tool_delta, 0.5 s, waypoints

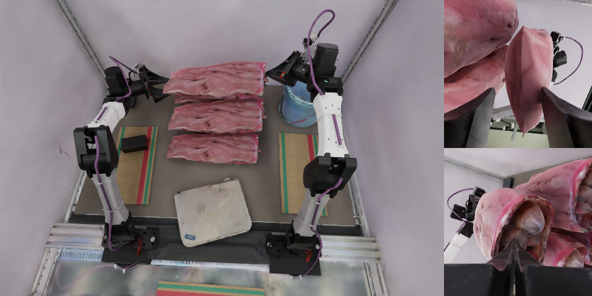R 166 622 626, -64 32 70, 56 81 15, 0. L -215 722 656, 91 7 41, 1 -99 15, 57. Camera 968, 0 88 47, 100 0 0

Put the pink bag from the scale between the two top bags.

R500512516494505499500 L491488523504500490517
